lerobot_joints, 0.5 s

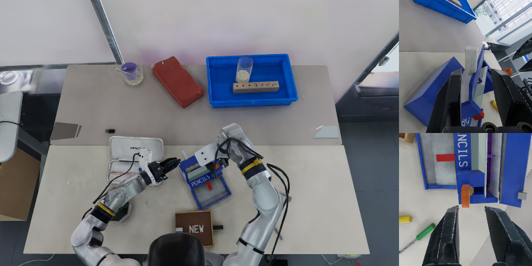R joints -106 -53 92 32 29 0 90, 332 -127 172, -7 16 -99, 93 38 0, 23. L joints -47 54 -43 -1 -111 22 -5, 353 15 149, 54 -82 -20, -47 -48 74, 26. Camera 36 -45 1039, 42 -3 -91, -7 -100 0
{"right_j1.pos": -106.2, "right_j2.pos": -52.7, "right_j3.pos": 92.0, "right_j4.pos": 32.3, "right_j5.pos": 29.3, "right_j6.pos": 0.1, "right_j7.pos": 89.7, "right_grip.pos": 28, "left_j1.pos": -46.9, "left_j2.pos": 53.7, "left_j3.pos": -43.1, "left_j4.pos": -1.3, "left_j5.pos": -111.0, "left_j6.pos": 22.0, "left_j7.pos": -5.3, "left_grip.pos": 32}

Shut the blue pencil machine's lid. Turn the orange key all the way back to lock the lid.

{"right_j1.pos": -103.6, "right_j2.pos": -53.6, "right_j3.pos": 95.4, "right_j4.pos": 26.6, "right_j5.pos": 30.3, "right_j6.pos": 3.7, "right_j7.pos": 82.4, "right_grip.pos": 29, "left_j1.pos": -47.6, "left_j2.pos": 44.1, "left_j3.pos": -38.7, "left_j4.pos": 5.4, "left_j5.pos": -104.3, "left_j6.pos": 26.6, "left_j7.pos": -3.1, "left_grip.pos": 32}
